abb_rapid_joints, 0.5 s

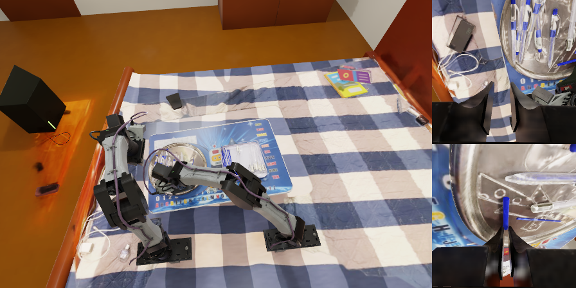R joints 63 136 109 -52 15 -39, 272 138 18, 30 4 -95, 94 17 30, 6. L joints 16 98 83 -60 8 25, 330 336 142, 29 -7 -95, -18 -98 1, 24. Camera -142 41 981, 53 -3 -85, -9 -100 -2
T_ROB_R: MoveAbsJ [62.5,136.5,108.8,-52.3,14.8,-38.8], vmax, fine, tool0;
T_ROB_R: g_MoveTo 5.7;
T_ROB_L: MoveAbsJ [16.3,97.8,82.8,-59.7,8.2,25.5], vmax, fine, tool0;
T_ROB_L: g_MoveTo 24.1;

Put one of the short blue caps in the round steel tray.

T_ROB_R: MoveAbsJ [62.6,136.3,108.6,-51.4,15.2,-38.7], vmax, fine, tool0;
T_ROB_R: g_MoveTo 18.6;
